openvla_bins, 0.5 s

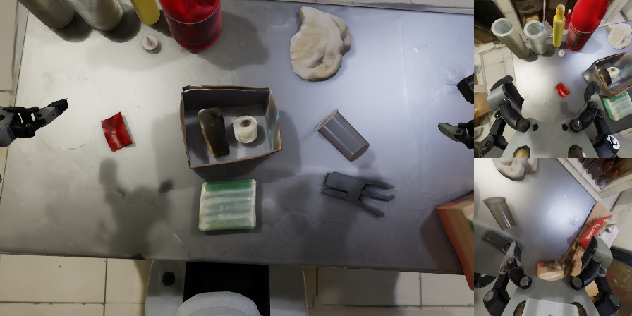R 428 -90 625, -4 -49 87, 85 -47 -23, 120. L -347 -115 578, 25 -71 65, 95 30 -4, 120. Camera 861, 2 -9 -100

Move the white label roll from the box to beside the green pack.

82 91 120 96 165 64 255 128 128 128 128 128 128 255
